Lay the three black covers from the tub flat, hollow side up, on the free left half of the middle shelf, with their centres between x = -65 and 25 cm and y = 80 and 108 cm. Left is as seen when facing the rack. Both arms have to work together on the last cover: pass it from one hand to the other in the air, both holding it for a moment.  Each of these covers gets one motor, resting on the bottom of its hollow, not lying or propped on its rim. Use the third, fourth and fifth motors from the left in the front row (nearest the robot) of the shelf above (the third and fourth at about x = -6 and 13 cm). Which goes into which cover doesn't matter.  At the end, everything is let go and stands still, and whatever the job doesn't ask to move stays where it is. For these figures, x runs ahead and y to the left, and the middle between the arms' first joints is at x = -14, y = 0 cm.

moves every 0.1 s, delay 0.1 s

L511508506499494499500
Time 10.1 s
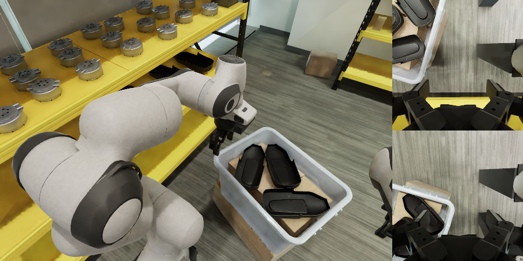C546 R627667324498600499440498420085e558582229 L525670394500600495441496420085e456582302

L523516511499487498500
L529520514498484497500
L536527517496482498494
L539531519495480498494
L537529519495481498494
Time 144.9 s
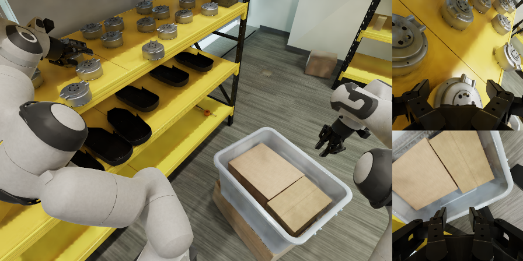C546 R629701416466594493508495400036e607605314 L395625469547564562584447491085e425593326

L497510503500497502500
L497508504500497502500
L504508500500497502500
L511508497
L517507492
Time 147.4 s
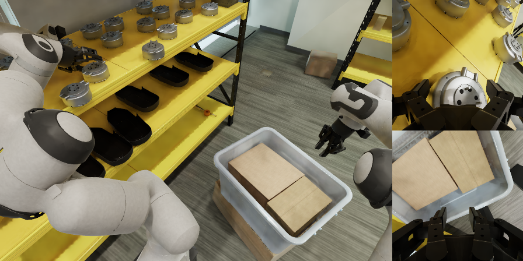C546 R629701416466594493508495400036e607605314 L404628464542565563587450494085e431589316

L511503499499501497500
L511503499499501497500
L511503499499501497500
L513495498499501497500
L515488496499501497500
L517481496499501496500
L518475495499501496500
L520473494498501496500
L521472493498502496500
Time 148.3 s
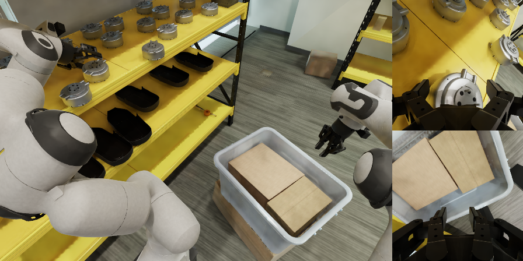C546 R629701416466594493508495400036e607605314 L405624463540565565587451494085e433588316

L519479493497502495500
L515488494497502495500
L510495488497502496500
L505499482497502496500
L503499476497502496500
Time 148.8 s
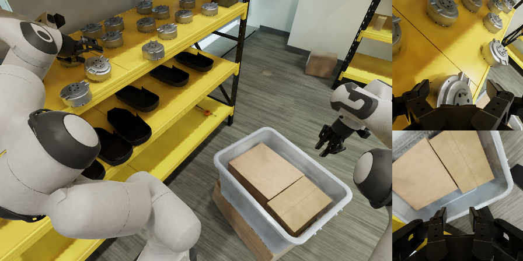C546 R629701416466594493508495400036e607605314 L407617462541564565587451495085e435587314

L502501471497502496500
L503501470498502496500
L502499472500502497500
L501495473502501497500
L501493473503501497500
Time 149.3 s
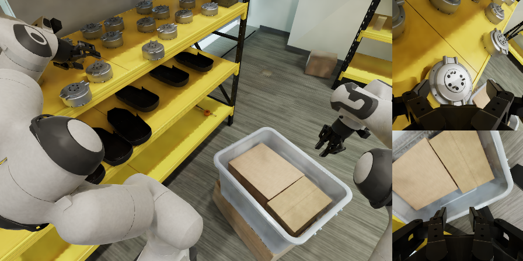C546 R629701416466594493508495400036e607605314 L407619453542567561586450497085e438587309

L500492471504501497500
L501492472504502497500
L500492477504502498500
L500493484504502498500
L500493490503502499500
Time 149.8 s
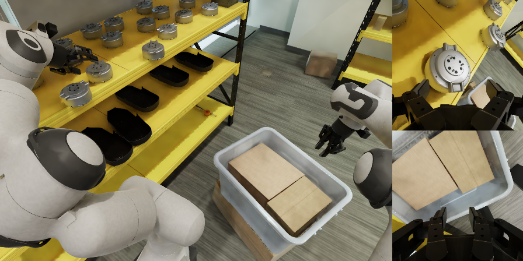C546 R629701416466594493508495400036e607605314 L407619446543566562585448497085e439588303

L496492494505502498500
L493490496506502498500
L490488498507502497500
L491489498507502497500
L489488500508502496500
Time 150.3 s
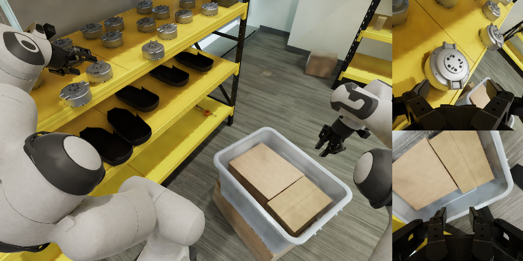C546 R629701416466594493508495400036e607605314 L407619445543565562585447496085e439589302

L489486502509502496500
L488484504510502495500
L487483505510502495500
L489484505509502496500
L491486504508502497500
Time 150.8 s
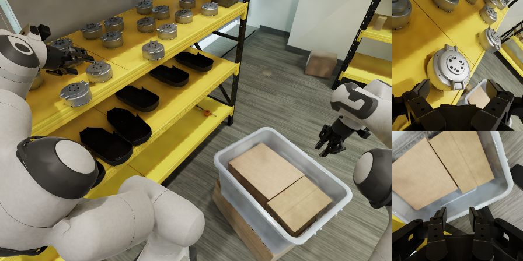C546 R629701416466594493508495400036e607605314 L405618445545562564583445494085e437590301

L493488503507502498500
L494488503507501498500
L493489503506501498500
L493489503506501498500
L494490502506501498500
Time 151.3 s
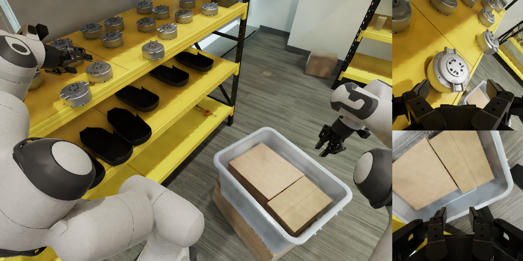C546 R629701416466594493508495400036e607605314 L404617445546560566583444493085e435591301

L496493501504501499500
L499496500
hold
hold
hold
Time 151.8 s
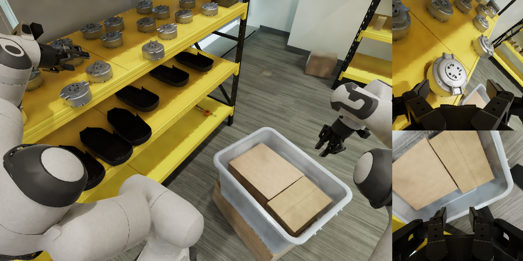C546 R629701416466594493508495400036e607605314 L403614445548555568581443489085e433593300

L500502501
L500502500
L499502500
L499502500
L499502500
L499502500
L499502500
L500503515
L500504530498499502500
L501505536497499502500
L501507545496500502500
L500508548495499502500
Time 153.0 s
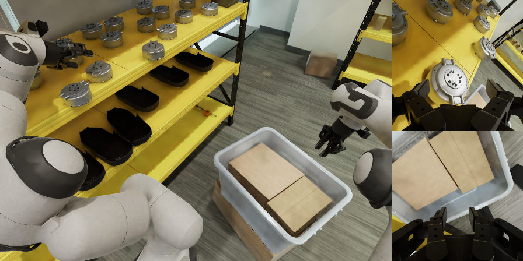C546 R629701416466594493508495400036e607605314 L404615452548556567582444489085e432592305

L498506540496499501500
L500511532496498501500
L503516524495498501500
L505522519495497501500
L506526518494498501500
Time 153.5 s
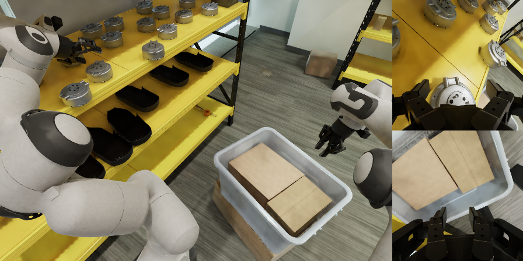C546 R629701416466594493508495400036e607605314 L406620465546561564585448490085e431589317

L504521513495498500500
L502515508496498499500
L506508500498497499500
L510504493499497498500
L515504488499497498500
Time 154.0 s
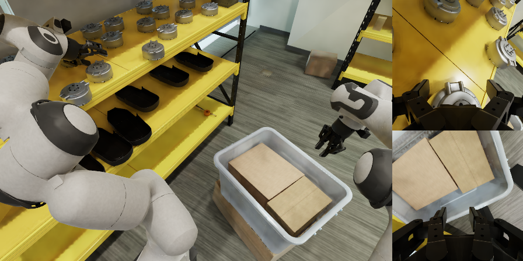C546 R629701416466594493508495400036e607605314 L408625468544565562586450492085e432588321

L520504485498498497500
L520505484498498497500
L519505486499498496500
L518505488499498496500
L514504491499498496500
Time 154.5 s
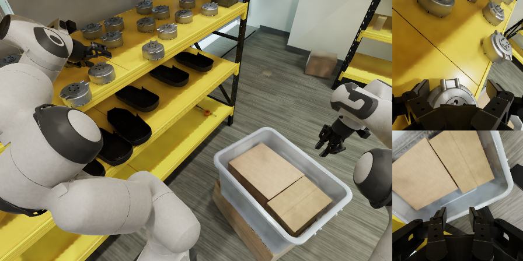C546 R629701416466594493508495400036e607605314 L413625465542566562587451492085e435587316

L513503491499498495500
L513502492500498495500
L514502491500498495500
L515501490500499495500
L515501490500499495500
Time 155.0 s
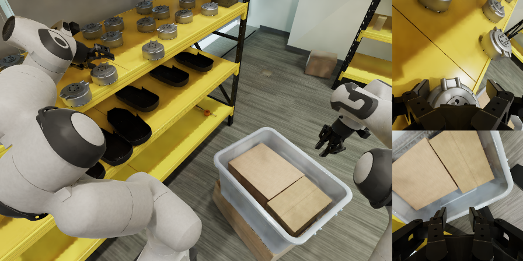C546 R629701416466594493508495400036e607605314 L416625463541567562587452494085e437586314

L513500491500499495500
L511500493501499494500
L509499494501499494500
L508499495501499494500
L508499495501499494500
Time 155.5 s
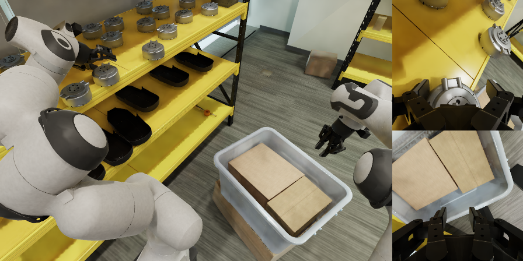C546 R629701416466594493508495400036e607605314 L417626462541567562588452494085e438586313

L508498495501499494500
L507498495501500495500
L506498496501500496500
L504499497
L502499499
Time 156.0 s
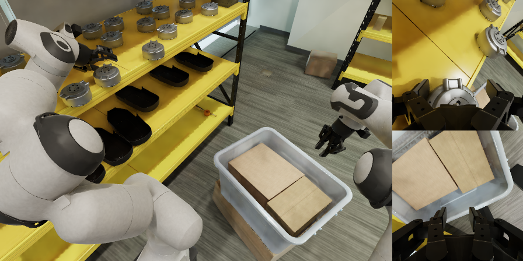C546 R629701416466594493508495400036e607605314 L419626461544565562585448494085e437587311

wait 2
L498500502
L498500502
L498500502
L498500502
L498500502
L498500502
L498500502
L496485502502500500500
L493470502504500498500
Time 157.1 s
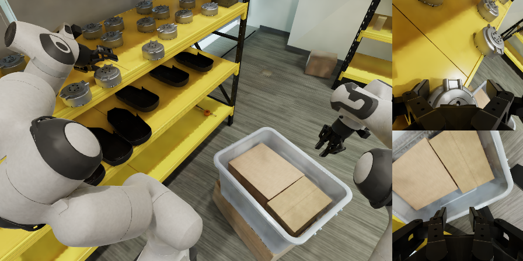C546 R629701416466594493508495400036e607605314 L420625460545564563585447494085e437587310

L507467501502499502500
L523471498499499506500
L526482496497499507500
L532498495494498511500
L532512494491497514500
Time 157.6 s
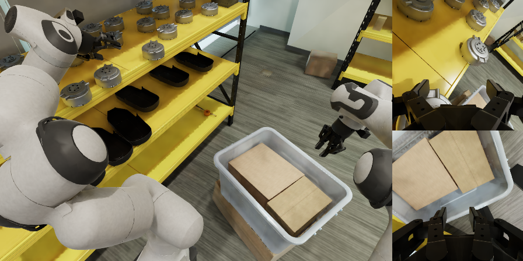C546 R629701416466594493508495400036e607605314 L426613461543563565586449493085e440586309

L536519495490496517500
L526518496492496515500
L526517500492497517500
L526516502491497520500
L522513503492497519500
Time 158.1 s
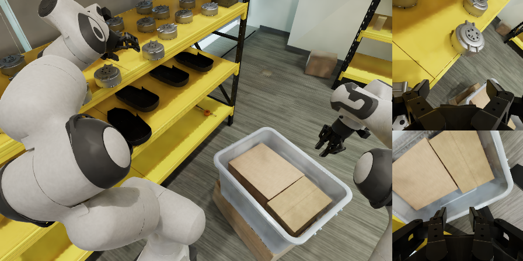C546 R629701416466594493508495400036e607605314 L441616461531574560593462499085e449582308

L523510510491498522500
L521509516491499525500
L518507522490499528500
L516504528490500530500
L514501531489500531500
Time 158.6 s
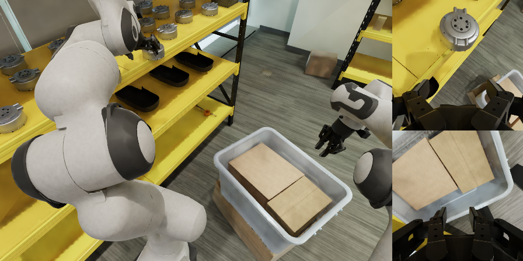C546 R629701416466594493508495400036e607605314 L455619464510585552599487501085e459578314

L512499533489501531500
L510498533489500531500
L510496533489500531500
L510494533489500531500
L510492533490500530500
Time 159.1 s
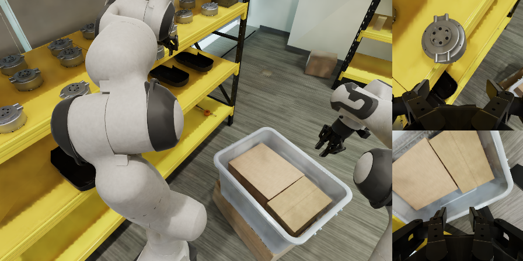C546 R629701416466594493508495400036e607605314 L465621475481589542597522497085e469575329

L511491534490500530500
L511490534490500530500
L512489534491500531500
L514488535492500531500
L514488532493500531500
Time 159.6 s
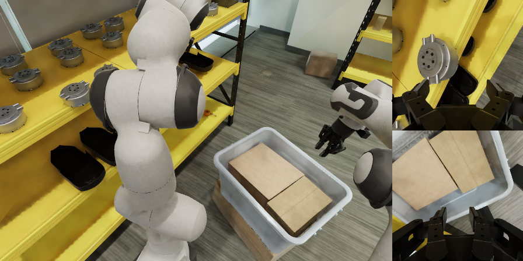C546 R629701416466594493508495400036e607605314 L474623485453582533584553488085e479576347

L513488529495499531500
L508490523497499532500
L505491517499499532500
L501493509502499532500
L498494503505500531500
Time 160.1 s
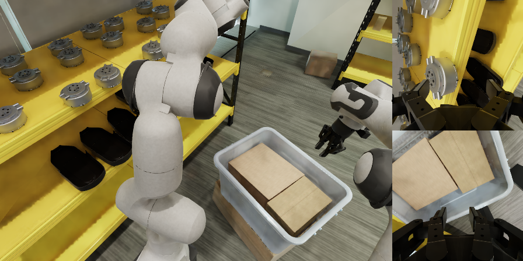C546 R629701416466594493508495400036e607605314 L481625494428562530559578481085e489582361

L493496494508500531500
L490499486509501530500
L487501481510501528500
L487500479510501525500
L487496480509502522500
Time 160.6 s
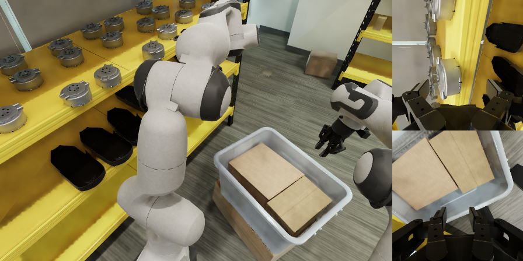C546 R629701416466594493508495400036e607605314 L482630493412532535529595487085e493584363

L489490484507501516500
L489487485507501513500
L490484486507501512500
L490483487507502512500
L491485486507502513500
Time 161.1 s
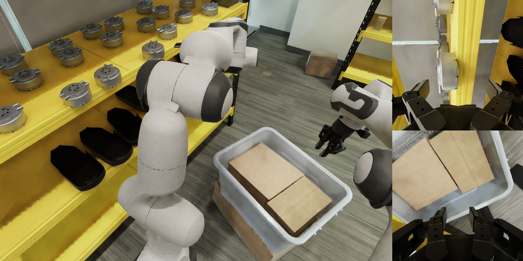C546 R629701416466594493508495400036e607605314 L480634490408515537513599492085e494583362

L491486486507502513500
L492486487507502512500
L493484489506501509500
L494482492505501507500
L495479494504501505500
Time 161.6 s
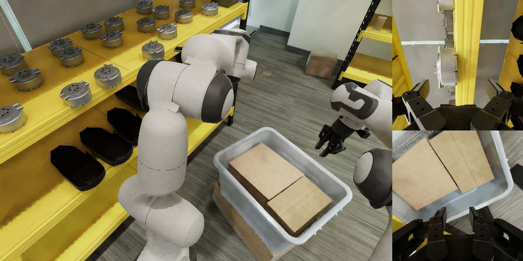C546 R629701416466594493508495400036e607605314 L479636487408505539504600496085e495583362

L495478496504501505500
L495479496504501505500
L495479496504501505500
L496484495503501503500
L497490495
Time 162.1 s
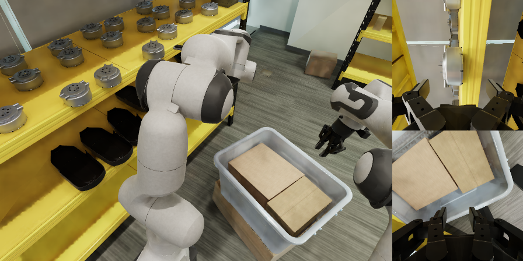C546 R629701416466594493508495400036e607605314 L478633487408501539501600498085e494583361

L499495497
L499499499
L500501500
L501502502
L501502502
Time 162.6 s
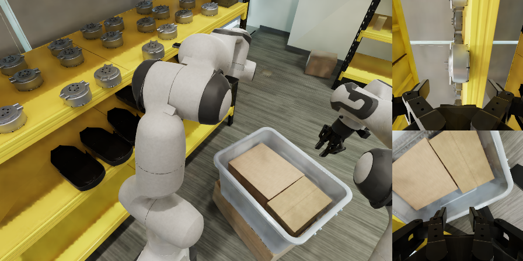C546 R629701416466594493508495400036e607605314 L477630485408500540500600500085e493582359

L501501502
L501501502
L501501502
L501501502
L501501502
L501501502
L488500509
L478500514
L472500517
L471501519
L475502518
L481501516
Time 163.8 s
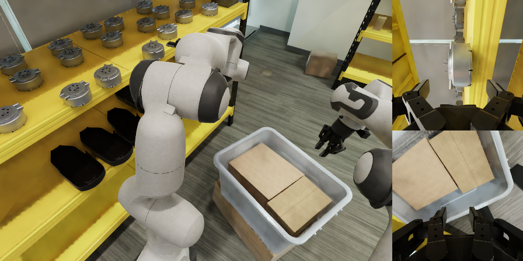C546 R629701416466594493508495400036e607605314 L470630488408499539499600500085e492582360

L486501515
L489501513
L490501513
L490501512
L490501513
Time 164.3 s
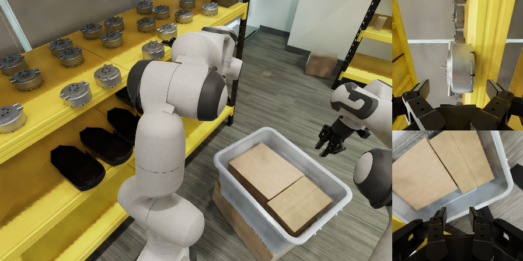C546 R629701416466594493508495400036e607605314 L465630490408499539499600500085e491582361

L489501513
L492502512
L495502510
L497502509
L499501509
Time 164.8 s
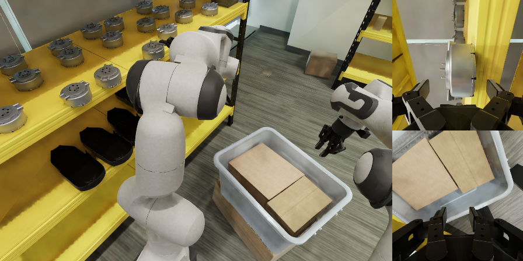C546 R629701416466594493508495400036e607605314 L462630491408499539499600500085e490582361

L499501509500501499460
L499501509500501499460
L498501507500500499460
L498501505500500500460
L499500503499500500460
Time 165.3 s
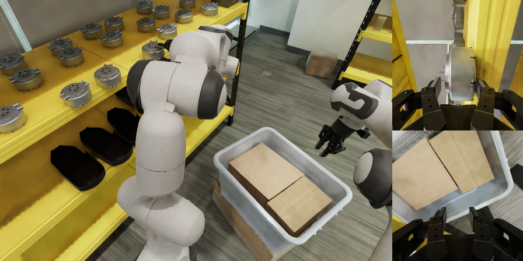C546 R629701416466594493508495400036e607605314 L462630493408500539500600500047e491582362

L500499501500500500460
L501499499499500500460
L501499499499500500460
L501499499
L501499499
L501499499
L501499499
L501499499
L501499499
L501499498
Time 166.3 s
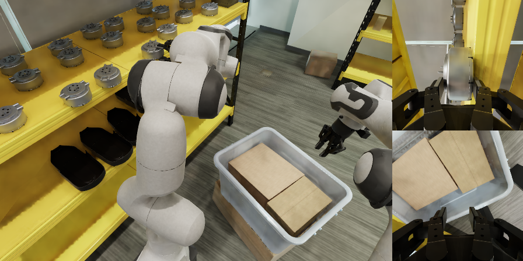C546 R629701416466594493508495400036e607605314 L462631494408500539499600500042e491583363

L500499498
L500499498
L500499498
L500499498
L499499498
L499499498
L499499498
L500499498
L500499498
L499499498
L499499498
L499499498
L508494494
L517489490
L530490484
L540490479
